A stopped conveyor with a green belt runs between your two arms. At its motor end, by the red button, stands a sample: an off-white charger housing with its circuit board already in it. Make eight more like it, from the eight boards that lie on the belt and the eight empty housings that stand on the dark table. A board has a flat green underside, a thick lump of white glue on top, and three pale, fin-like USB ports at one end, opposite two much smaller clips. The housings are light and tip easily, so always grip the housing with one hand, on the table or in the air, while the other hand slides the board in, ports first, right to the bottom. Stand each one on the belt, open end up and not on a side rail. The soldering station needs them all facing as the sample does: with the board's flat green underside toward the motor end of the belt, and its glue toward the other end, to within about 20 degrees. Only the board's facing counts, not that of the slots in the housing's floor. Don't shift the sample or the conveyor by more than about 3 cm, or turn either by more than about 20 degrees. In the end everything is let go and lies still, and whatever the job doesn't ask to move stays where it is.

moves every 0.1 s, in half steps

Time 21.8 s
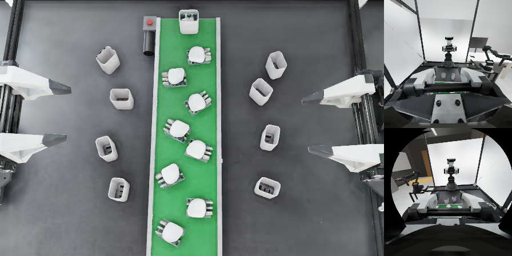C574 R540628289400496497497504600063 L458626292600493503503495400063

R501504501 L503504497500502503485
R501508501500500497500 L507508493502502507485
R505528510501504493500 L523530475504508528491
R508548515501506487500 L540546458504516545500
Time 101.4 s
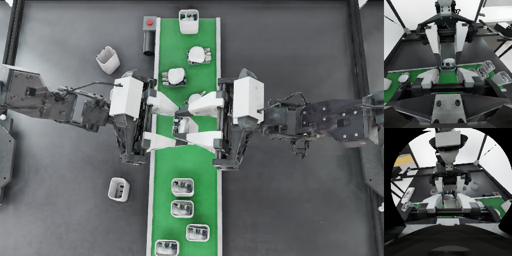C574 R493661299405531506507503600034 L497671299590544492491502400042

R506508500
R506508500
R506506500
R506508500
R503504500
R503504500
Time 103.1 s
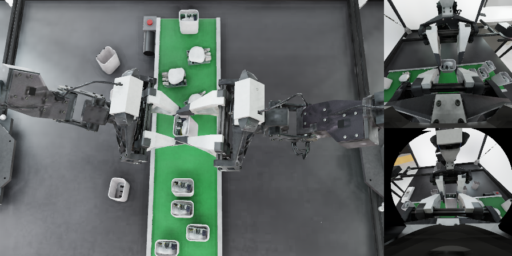C574 R494662299405532505507502600042 L496671300590544493491502400042

R508494500 L500498494
R518488498 L500500494
R534474499
R542462499
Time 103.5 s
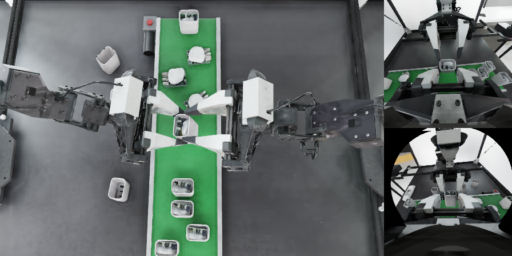C574 R498661298406533506507503600042 L497671299590544493491501400042

R547464503507500496500 L500502497501504499490
R545470507511500491500 L500504497501508499490
R549488518519498480513 L498508493505526494490
R552500527525496471513 L497518492508540491490
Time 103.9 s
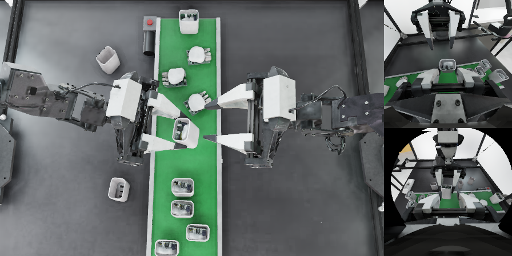C574 R507659300409542507505493600050 L497670297590541484480504402042

R560512532530492460508 L498526490507562493490
R565516536534490452500 L497530486505576494490
R569516538531486447500 L494532483507592501490
R568510539530484445500 L491534480510602507490
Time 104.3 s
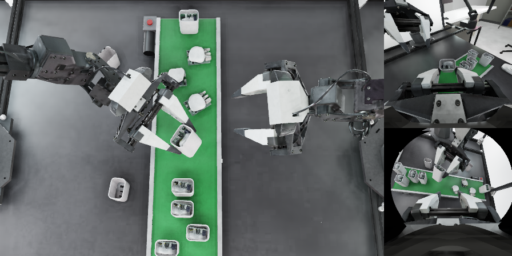C574 R522665306427567511491474596054 L497673295574538444437508423042

R565506539522484444500 L487534479523614516490
R565506539520482441500 L485538481535620522490
R566508541514480439500 L487542485545608526490
R565506539508478436500 L490546482549594527490
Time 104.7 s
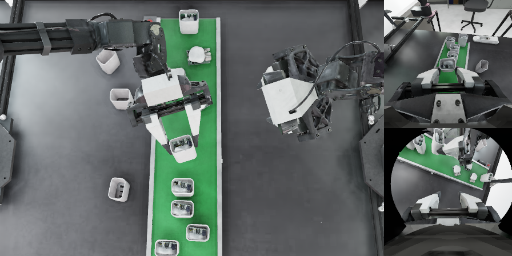C574 R536668313456589512467472590054 L495678294519559421402507481042

R563510538500478434500 L495546479536560517490
R560510535495478432500 L499548480521532509490
R549508530490482444500 L503546489510512504490
R537504524490486455500 L504544493
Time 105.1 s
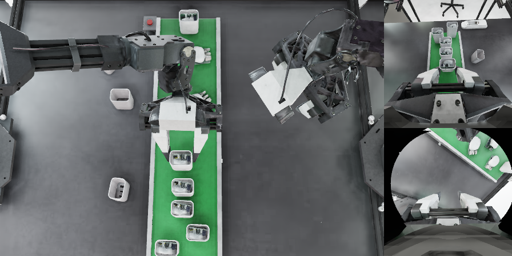C574 R549671318492600505448492585054 L495685291498569428400501503042

R517498516492492473500 L504534493
R505496513495496485500 L505526491
R493492507 L501518493
R489492506 L500512494
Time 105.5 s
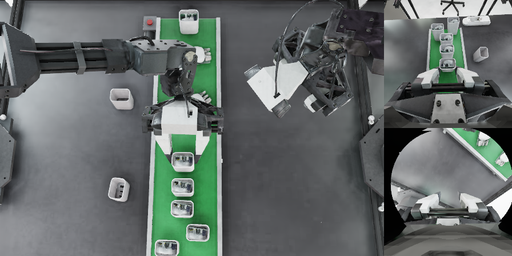C574 R552671319503600501445500584054 L496688291499570428400502503042

R487492505 L500508494
R489492506 L500508494
R489492503 L500508494
R492492503 L497508494
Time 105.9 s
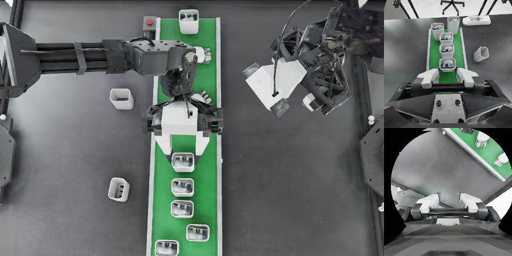C574 R551671319502600502445500584054 L495689291499570428400502503042

R496496502 L500506494
L500504497
hold
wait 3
L500498500500500500517
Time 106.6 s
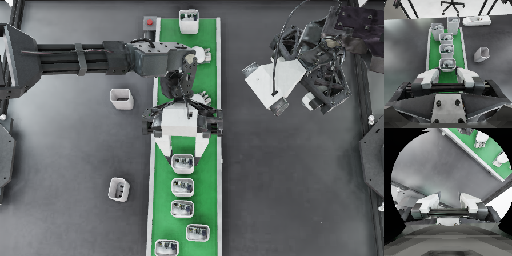C574 R551670320502600502445500583054 L495689290499569428400502503042

L500500500500500500517
L507476504501500496515
L512456508503500491500
L510438512503500491500
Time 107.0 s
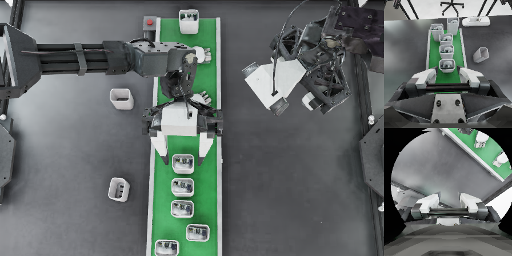C574 R551670320502600502445500583054 L495688290498569428400502504058

L510420518503498491500
L498416531503494494500
L489418547501490496500
L461442582500476500505
